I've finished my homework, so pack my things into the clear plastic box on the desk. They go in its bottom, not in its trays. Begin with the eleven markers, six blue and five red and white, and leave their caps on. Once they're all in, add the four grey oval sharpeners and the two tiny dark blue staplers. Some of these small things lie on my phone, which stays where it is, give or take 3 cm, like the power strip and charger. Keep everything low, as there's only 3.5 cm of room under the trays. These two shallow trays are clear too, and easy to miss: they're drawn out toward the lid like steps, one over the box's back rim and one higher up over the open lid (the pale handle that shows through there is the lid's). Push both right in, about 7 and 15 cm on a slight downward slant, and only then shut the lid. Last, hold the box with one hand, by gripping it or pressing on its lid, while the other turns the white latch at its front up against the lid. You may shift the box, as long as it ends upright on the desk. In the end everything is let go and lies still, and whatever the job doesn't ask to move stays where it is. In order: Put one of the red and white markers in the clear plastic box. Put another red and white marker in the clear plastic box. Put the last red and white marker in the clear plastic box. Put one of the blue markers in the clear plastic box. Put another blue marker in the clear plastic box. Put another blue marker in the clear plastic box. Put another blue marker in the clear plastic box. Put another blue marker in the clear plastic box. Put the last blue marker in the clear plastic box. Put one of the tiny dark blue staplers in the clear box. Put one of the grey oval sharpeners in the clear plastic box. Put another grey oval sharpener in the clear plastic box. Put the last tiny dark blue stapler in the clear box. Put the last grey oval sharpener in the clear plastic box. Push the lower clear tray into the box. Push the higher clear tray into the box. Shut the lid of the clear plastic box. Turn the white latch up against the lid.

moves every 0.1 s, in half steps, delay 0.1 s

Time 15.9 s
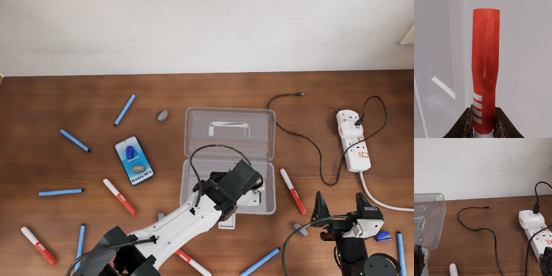C563 R573674298500506600600504500091 L507704312501588548497548412015

L472554497490504507490
L475538489490504507490
L481526485490504505490
L483522485492502502490
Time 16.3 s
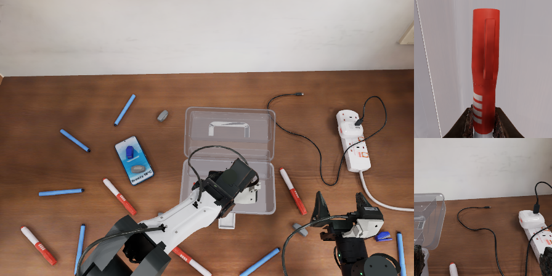C563 R573674298500506600600504500091 L506710315500588547496547412015

L483522485490502503490
L481522485490502503490
L485518487492502502490
L489514489494502502490
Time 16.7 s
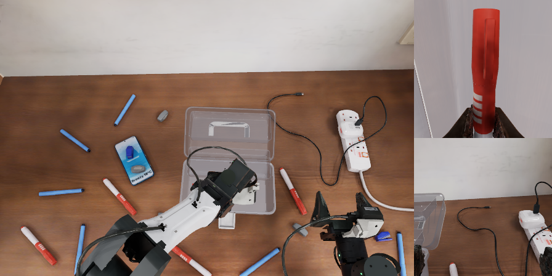C563 R573674298500506600600504500091 L505712315500589546495546411015

L496506494
L498504496
hold
hold
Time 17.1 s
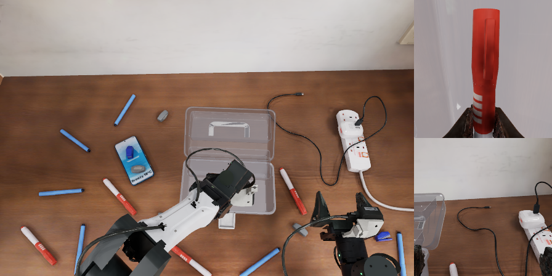C563 R573674298500506600600504500091 L504713314500590544494544410015

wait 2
L498500500500500500514
L498500500500500500508
L498500500500500500506
hold
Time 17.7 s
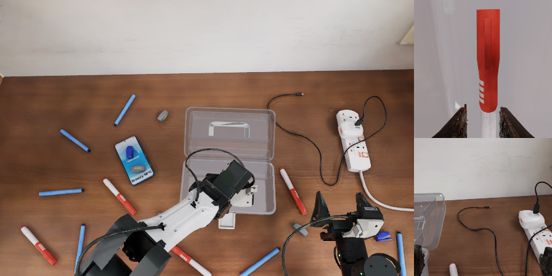C563 R573674298500506600600504500091 L504713313500590544494544410024

hold
hold
hold
L505472488
L511446473
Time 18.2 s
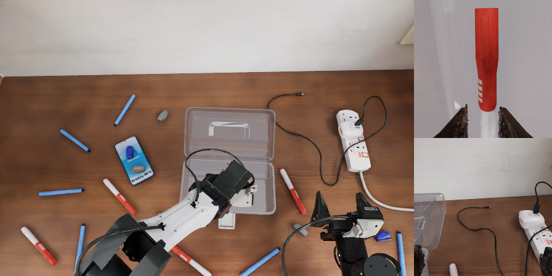C563 R573674298500506600600504500091 L503714313499590543494543410023

L520400467
L537354472511498489500
L527360445502514494506
L504384414492526498506
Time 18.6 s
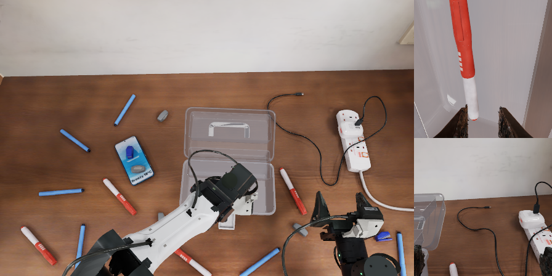C563 R573674298500506600600504500091 L501703304494593537490536407024

L476440381474544505510
L467482366464556506507
L456514354456564504510
L452528346452568504507
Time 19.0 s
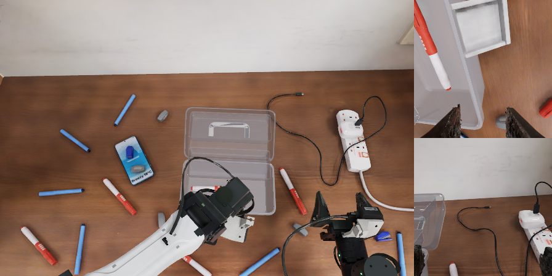C563 R573674298500506600600504500091 L494695285494597523471520407036

L467520374462560498506
L481512401470550494500
L497504442482534491500
L504498468490520493500
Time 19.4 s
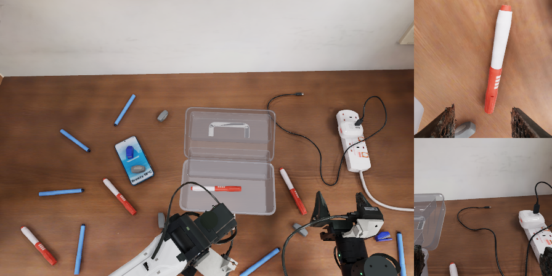C563 R573674298500506600600504500091 L486699265494600503446500416043

L509494484496512494500
L507494490498508494500
L507494490500506496500
L506494492500506496500
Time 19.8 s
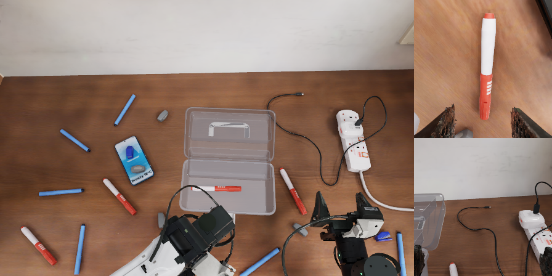C563 R573674298500506600600504500091 L486699263496600500442498418043

L504494494
L502496496
hold
hold
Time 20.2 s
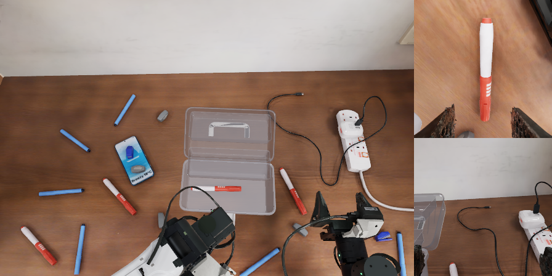C563 R573674298500506600600504500091 L486699262497600500440499420043

hold
hold
L494528502
L488556507500498500500
L482578507
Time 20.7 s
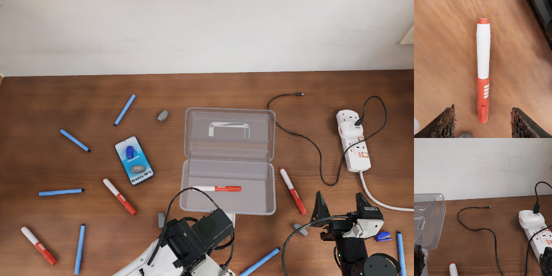C563 R573674298500506600600504500091 L486701262497600500440498420043

L480586509
L482582507
L486572505
L492544504
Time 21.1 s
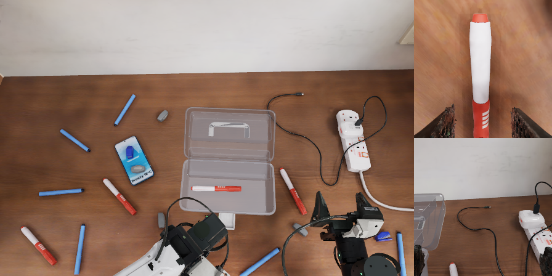C563 R573674298500506600600504500091 L484714262498600500440499420043

L492522504
L496508506
L498508508
L498508508
L498506508
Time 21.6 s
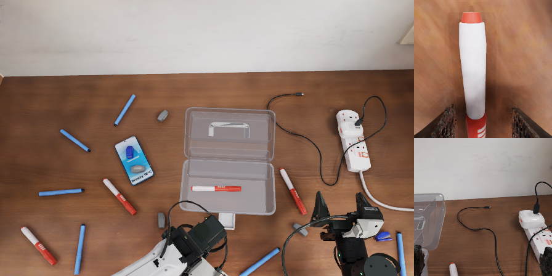C563 R573674298500506600600504500091 L484717262497600499439498421043

L496506504
L496504504
L498502502
hold
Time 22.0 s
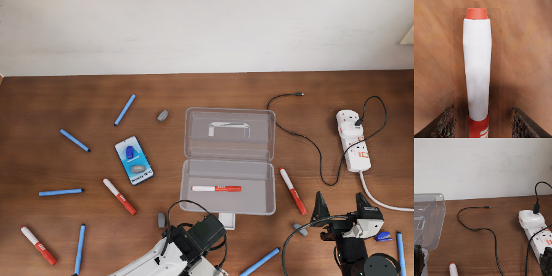C563 R573674298500506600600504500091 L483718262497600499440498420043

hold
hold
L500500502502498500460
L500500502502498500460
L498500502502498500481
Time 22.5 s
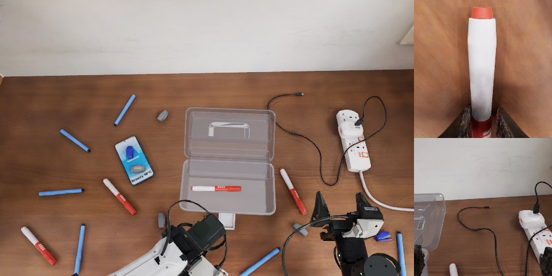C563 R573674298500506600600504500091 L483718263497600499440498420017

L498500500500498502486
L498500500500498502486
L498500500500498502486
L500468502
L502438506
L528396541512486495490
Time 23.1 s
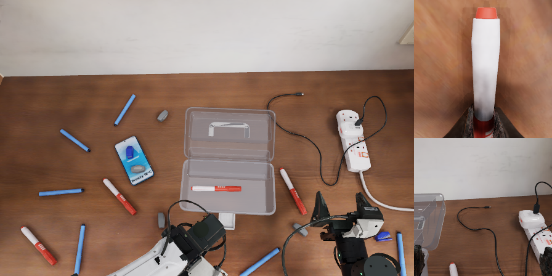C563 R573674298500506600600504500091 L482717261494600497441494420015

L558368581527472487490
L572374612535454486490
L573390624537444488490
L573422636534438490490
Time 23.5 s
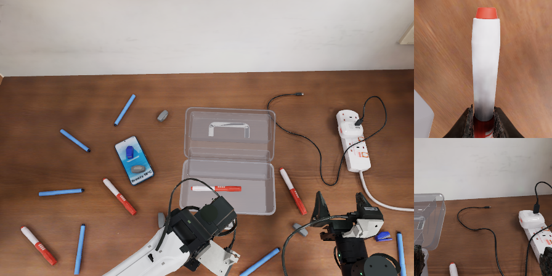C563 R573674298500506600600504500091 L491699273499600508452506412015

L571444641532436490490
L563480637529438488490
L559506633529442484490
L529546601520460491490
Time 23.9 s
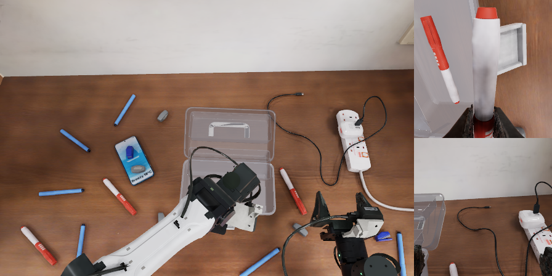C563 R573674298500506600600504500091 L503694295499597523481522404015

L508572570512476495490
L490578543506488500490
L479582521500496504490
L481572513
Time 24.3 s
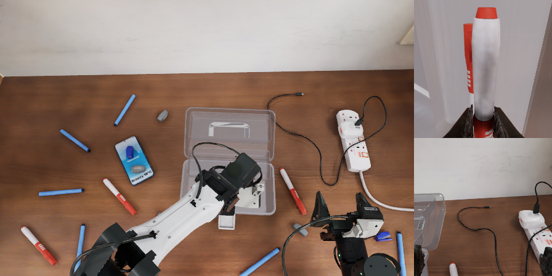C563 R573674298500506600600504500091 L506706307500595530495530405015

L483560513
L488536509
L492518504
L498504504
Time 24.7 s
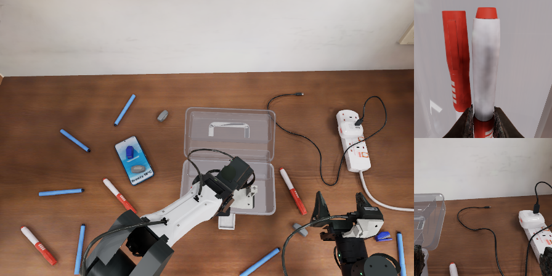C563 R573674298500506600600504500091 L504715308499596529496529404015

L500502506
L498502504
L498502504
L498502504
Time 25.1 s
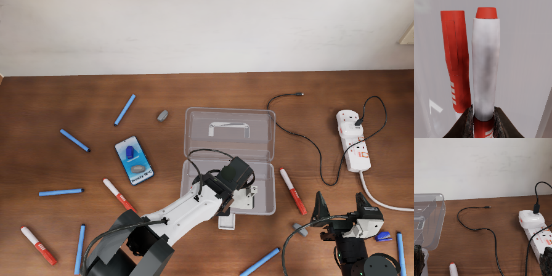C563 R573674298500506600600504500091 L504715309499596529495529405015

hold
hold
hold
hold
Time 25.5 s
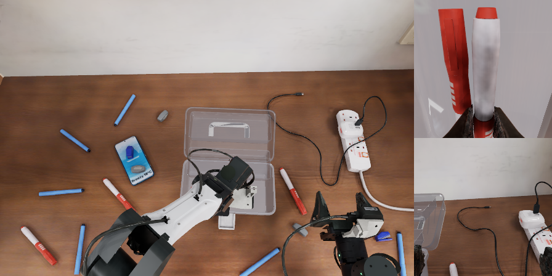C563 R573674298500506600600504500091 L503715309499596529494529404015

hold
L502498502500498500514
L500498502500498500508
L502498502500498500506
L502496502
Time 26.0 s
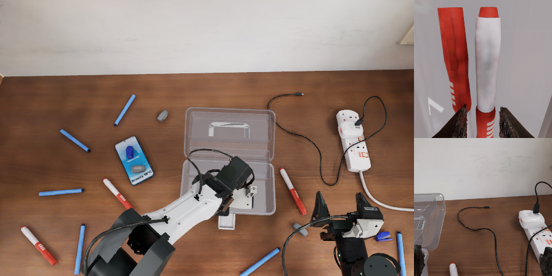C563 R573674298500506600600504500091 L503716309498596529494529405024

L502496502
L502496502
L502496502
L508470496
L511444487
L521402483
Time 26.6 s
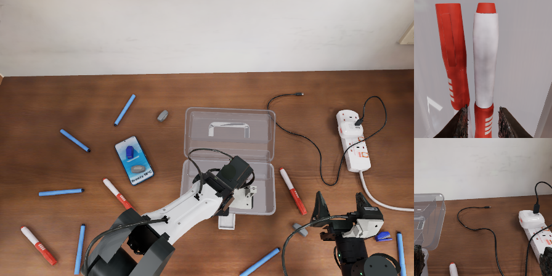C563 R573674298500506600600504500091 L502715308496596527495527404023

L527364481508500492500
L505354486509476482500
L474366491507450474500
L428414498498414466506
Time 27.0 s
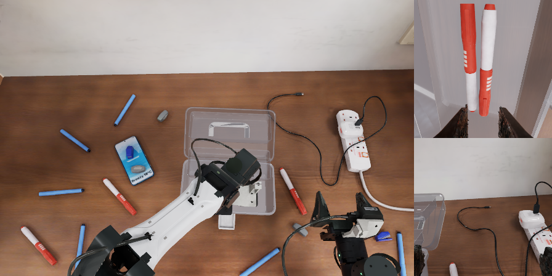C563 R573674298500506600600504500091 L503700305495596526497526403023

L398452507494386462506
L376486506488372461507
L367510493484368461500
L365524487482366465506
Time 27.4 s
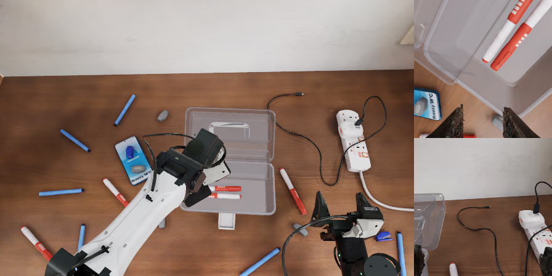C563 R573674298500506600600504500091 L486689309495597523549522416030

L371528487482366467500
L377528488484366471505
L379530488485364473500
L379536490483364477505
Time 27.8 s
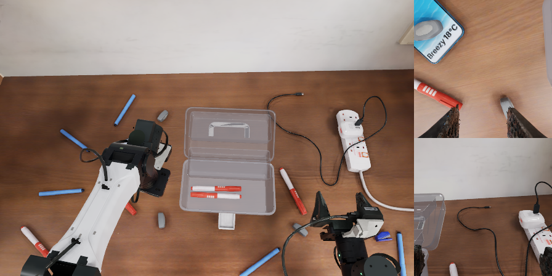C563 R573674298500506600600504500091 L456692313496599511598506480037

L379542492481364481500
L394548497483374485505
L406548507489382491500
L446568507496422492500
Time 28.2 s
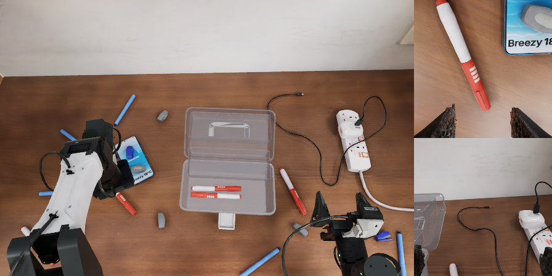C563 R573674298500506600600504500091 L432701312498600498588502548043

L478588507500456494500
L504588498500484494500
L515586479494494492500
L513554481496496494500
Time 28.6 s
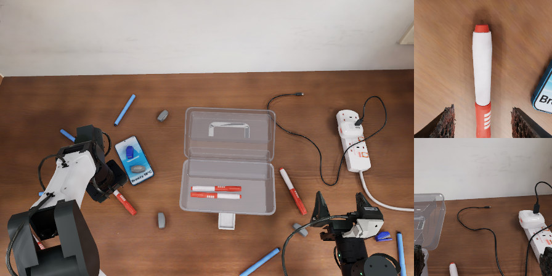C563 R573674298500506600600504500091 L425713314499600499573501569044

L511528483496498494500
L509512487
L509510489
L509510489
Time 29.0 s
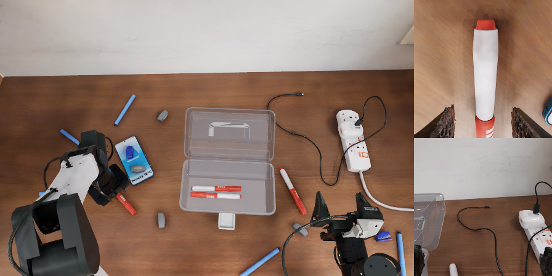C563 R573674298500506600600504500091 L426717313500600498572502569044

L509510489
L508510492
L506506494
L504504496
hold
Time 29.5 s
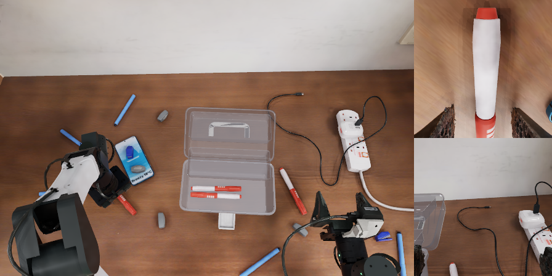C563 R573674298500506600600504500091 L427718312501600497572501569044

hold
hold
hold
L500500500500500500460
L500500500500500502460
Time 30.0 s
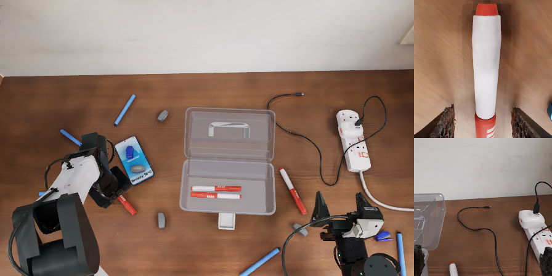C563 R573674298500506600600504500091 L427718312502600497572501569032

L502468500500500502480
L506436500500500502486
L536404504504532502486
L563378521516564503486
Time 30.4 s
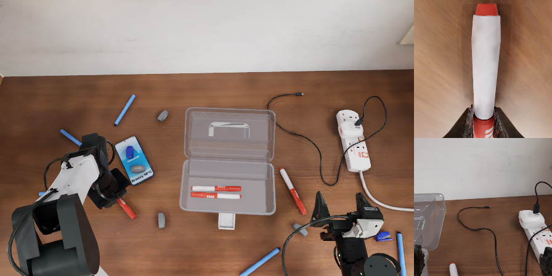C563 R573674298500506600600504500091 L428718309503600492572503570015

L597380525522602503490
L619394518520624501490
L629408509516636501490
L633410507514640501490
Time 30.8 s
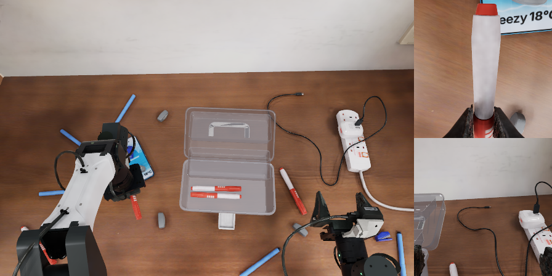C563 R573674298500506600600504500091 L442703309501600495593501537015

L633410507516642503490
L634412505518642503490
L636428501516642503490
L636440499516642505490
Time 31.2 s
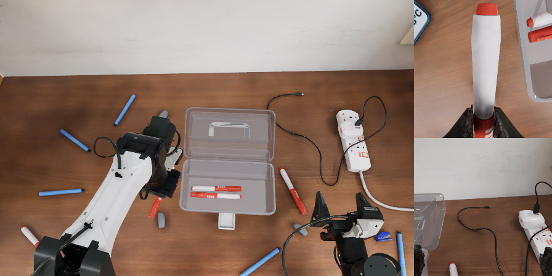C563 R573674298500506600600504500091 L469691308499600499591500458015

L638466499514642507490
L640490497511642511490
L622522496509634516490
L606536501511626513490
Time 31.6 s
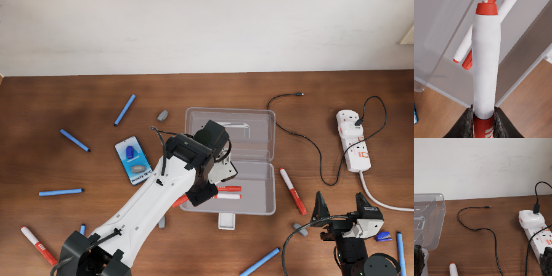C563 R573674298500506600600504500091 L494689304499600504541504409015

L563560511511586509490
L531580512508552506490
L498588504502526508490
L484586499499516510490
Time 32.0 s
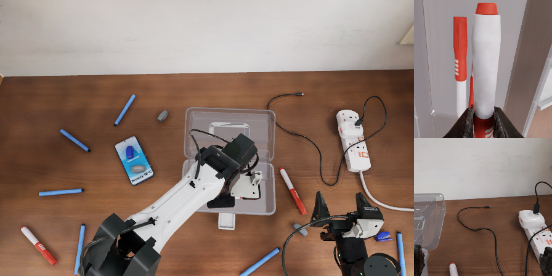C563 R573674298500506600600504500091 L505700305501600509501509400015

L484570501500510508490
L482558505500508506490
L484534503500506504490
L488514503500504504490
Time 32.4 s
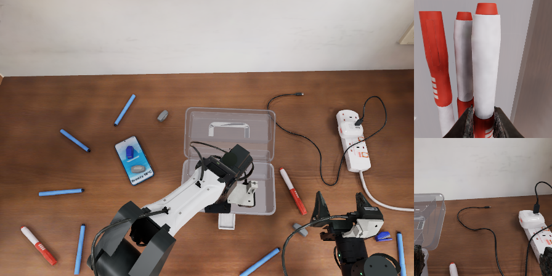C563 R573674298500506600600504500091 L503713304499600508497508400015

L496500504
L498498506504504502490
L498498506504504502490
L498498504
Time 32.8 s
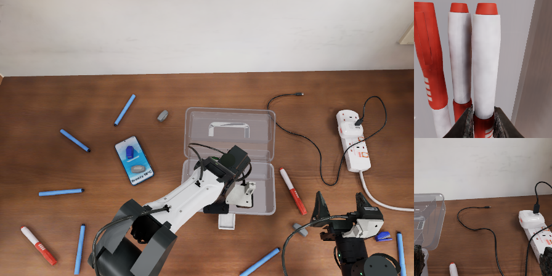C563 R573674298500506600600504500091 L503714304499600508497507400015

hold
hold
hold
hold
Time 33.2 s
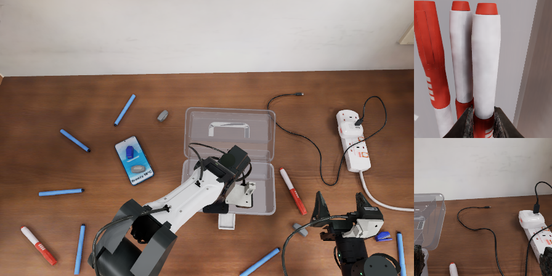C563 R573674298500506600600504500091 L502714305498600509496509400015

hold
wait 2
L502498500500500500514
L502498500500500500508
L502498500500500500506
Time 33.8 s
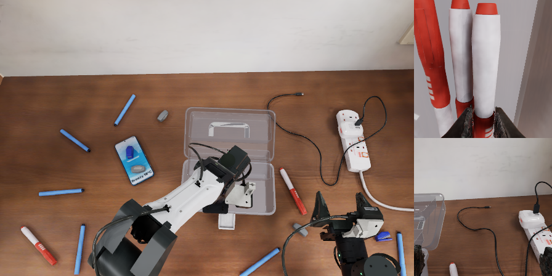C563 R573674298500506600600504500091 L502714305497600509495509400016

hold
hold
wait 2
R494506504482498497500 L506478500
R488510509464494494500 L510456497
